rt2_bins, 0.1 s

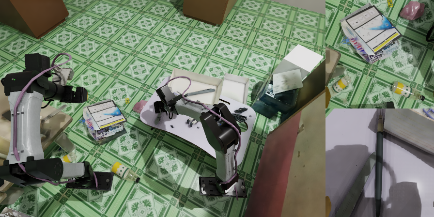R 400 -41 62, 53 12 -84, 23 -97 0, 94. L 274 351 310, 45 -2 -89, -2 -100 1, 94. Camera -127 -47 896, 52 3 -85, 5 -100 -1

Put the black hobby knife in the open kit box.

0 128 128 125 127 130 127 110 128 128 128 128 128 128 0
